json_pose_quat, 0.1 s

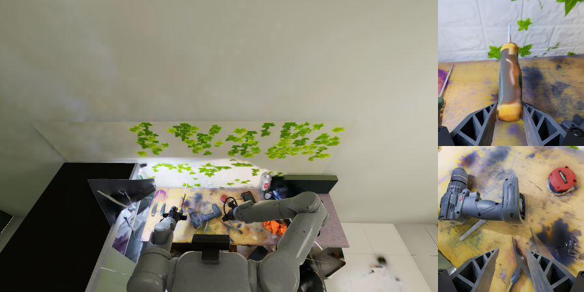R 368 -45 120, 27 42 -87, 53 -82 -23, 29. L 402 245 127, 80 -10 -59, -12 -99 1, 25. Camera -103 -43 1277, 67 4 -74, 3 -100 -3
{"right": {"position": [0.368, -0.045, 0.120], "rotation": [0.175, -0.935, -0.246, -0.189], "gripper": 0.029}, "left": {"position": [0.402, 0.245, 0.127], "rotation": [0.034, 0.891, -0.050, 0.451], "gripper": 0.025}}

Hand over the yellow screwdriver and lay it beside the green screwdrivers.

{"right": {"position": [0.352, -0.079, 0.100], "rotation": [0.197, -0.899, -0.350, -0.172], "gripper": 0.028}, "left": {"position": [0.412, 0.305, 0.125], "rotation": [0.021, 0.913, -0.001, 0.408], "gripper": 0.000}}
